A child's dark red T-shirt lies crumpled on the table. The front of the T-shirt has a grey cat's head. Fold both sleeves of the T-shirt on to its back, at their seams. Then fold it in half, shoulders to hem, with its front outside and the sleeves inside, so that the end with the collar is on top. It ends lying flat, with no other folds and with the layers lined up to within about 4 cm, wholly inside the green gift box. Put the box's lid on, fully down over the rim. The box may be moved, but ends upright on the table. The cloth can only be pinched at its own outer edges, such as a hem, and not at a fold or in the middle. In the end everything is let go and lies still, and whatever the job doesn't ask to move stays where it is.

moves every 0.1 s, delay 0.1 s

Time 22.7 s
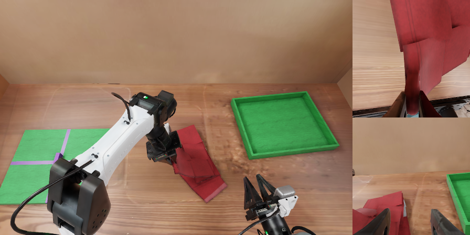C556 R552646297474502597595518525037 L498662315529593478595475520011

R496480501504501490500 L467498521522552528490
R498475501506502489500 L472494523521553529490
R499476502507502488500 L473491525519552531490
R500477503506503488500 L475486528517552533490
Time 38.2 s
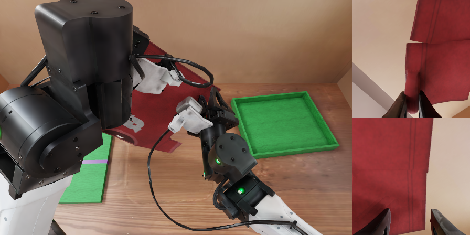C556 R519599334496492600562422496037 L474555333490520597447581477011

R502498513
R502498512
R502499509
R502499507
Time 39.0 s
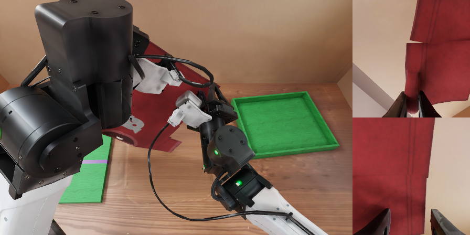C556 R519599337496492600562422496037 L474555333490520597447581477011

R502499503
R501500502
hold
hold
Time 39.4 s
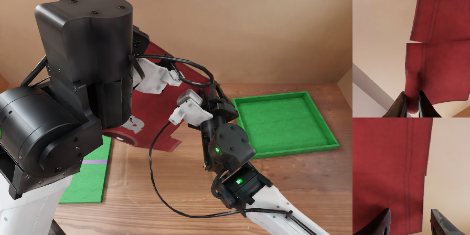C556 R520599338496492600561421496037 L474555333490520597447581477011

hold
hold
R501499501500501500464
R501499503500501500464
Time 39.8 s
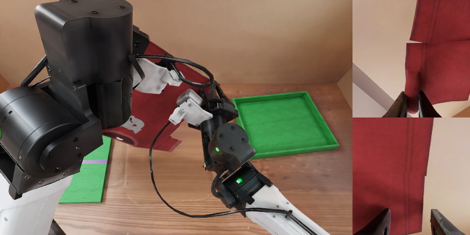C556 R520599338496492600561421496025 L474555333490520597447581477011

R500500504500501500488
R501501504500500500490
R500501503500500500490
R500500501500500500490
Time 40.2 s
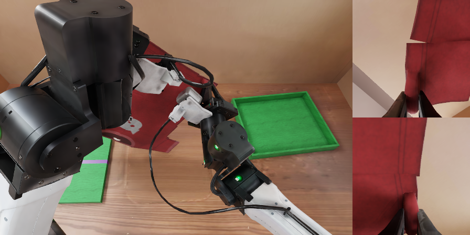C556 R520598340496491600561421496011 L474555333490520597447581477011

hold
hold
hold
hold
hold
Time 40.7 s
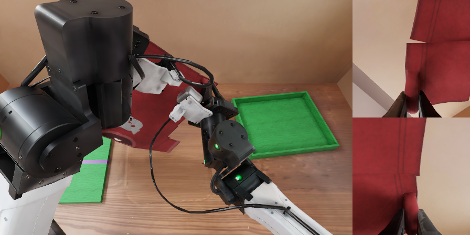C556 R520598340496491600561421495011 L474555333490520597447581477011

hold
hold
hold
hold
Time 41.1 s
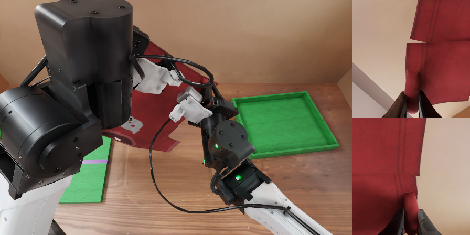C556 R520598340496491600561421495011 L474555333490520597447581477011

hold
hold
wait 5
R500499503500501499490 L500501503
R500498505 L499502506
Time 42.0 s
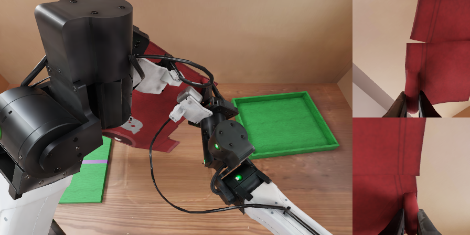C556 R520598340496491600561421495011 L474555333490520597447581477011

R500496510499503497490 L498504512499501499490
R501496514499505495490 L496505516499502498490
R502494520500506493490 L495507524499502496490
R505494524500507491490 L498511531499502495490
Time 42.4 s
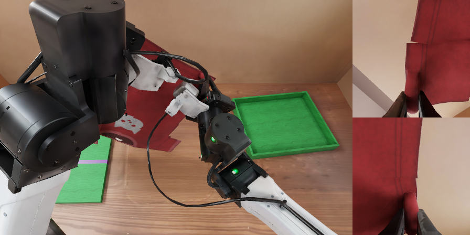C556 R518595344497491600559419494011 L471555336491520597448583478011

R506492530500507488490 L500516539499501492490
R506490534500506487490 L501521547498501490490
R505487539502505485490 L501527555498501488490
R504486542503503483490 L499527559499501486490
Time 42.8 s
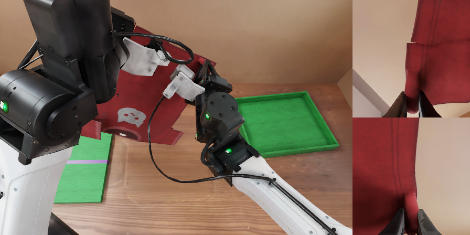C556 R519592353502490599550414490011 L469557345491520598455587478011

R502485546503502480490 L497527561501502484490
R500483549504502479490 L496528564502502482490
R498483549505501479490 L496529563503503483490
R498485547505501479490 L497534563502503484490
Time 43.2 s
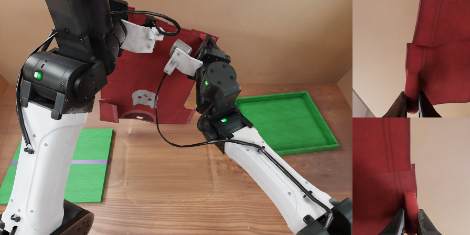C556 R520585369503484599535408484011 L465562363493516598471594483011

R499488542505501480490 L498534558502503485490
R499489538505501482490 L498535554501503486490
R499491533505501484490 L499532548502503488490
R499492530505500486490 L498527544503502489490
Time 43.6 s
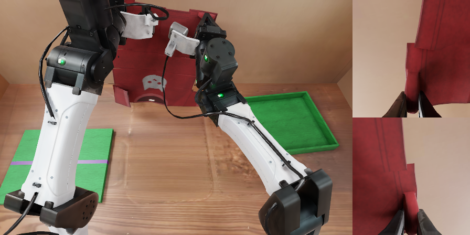C556 R520578385501476597516404476011 L463568381496510599487599490011

R500495525504500488490 L498523536502502491490
R500497521504500489490 L498524532502501492490
R501500516503500492490 L499519526502501494490
R501501512502500493490 L499519521500501495490
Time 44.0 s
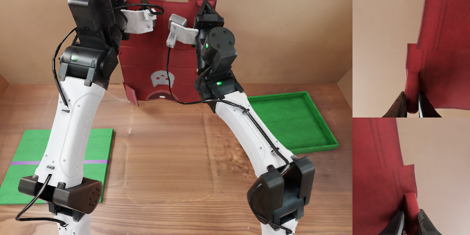C556 R520576391498471596508405471011 L462571388497505600495600495011

R501503509500500496490 L500519517498501497490
R502503506 L500519516
R502504504 L500515513
R503505504 L499512511
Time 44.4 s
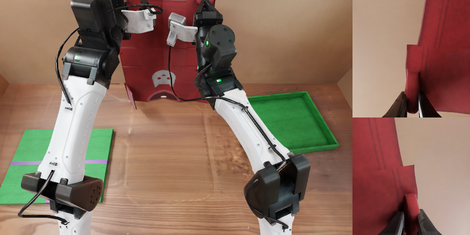C556 R519575393497470595504405470011 L462572390498505600498600495011

R503505504 L499512510
R503505504 L499513511
R503505504 L499514510
R502504503 L500511507
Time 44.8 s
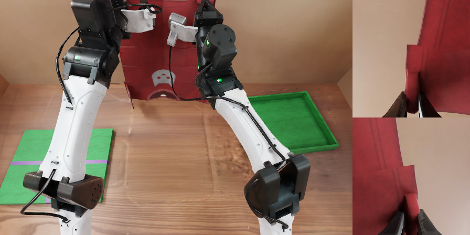C556 R520576393497470595504405470011 L462573391498505600498600495011

R501502501 L500505502
hold
hold
hold
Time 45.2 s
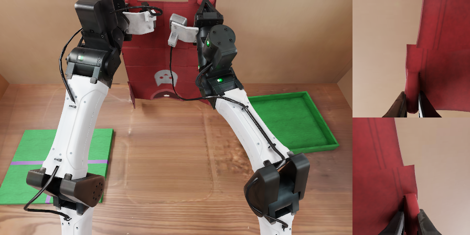C556 R520576394497471596503404471011 L462576393498506600498600494011

L500498499
L499496498
L499495498
L499495498
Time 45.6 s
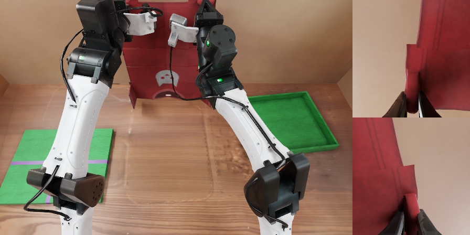C556 R520576394497471596503404471011 L462577393498507600498600493011

L499495498
L499495498
L499496498
hold
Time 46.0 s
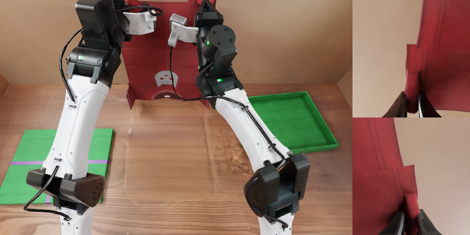C556 R520576394497471596503404471011 L462576393498506600498600494011

hold
hold
hold
hold
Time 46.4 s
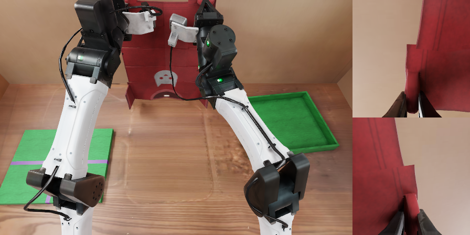C556 R520576394497471596503404471011 L462576393498506600498600494011

hold
hold
hold
hold
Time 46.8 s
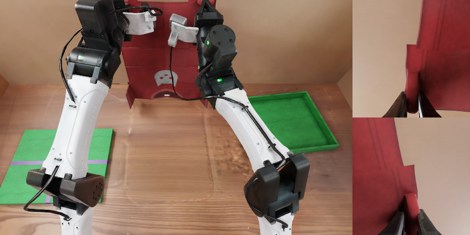C556 R520576394497471596503404471011 L462576393498506600498600494011

L500498499
L500497499
L500496498
L500497498
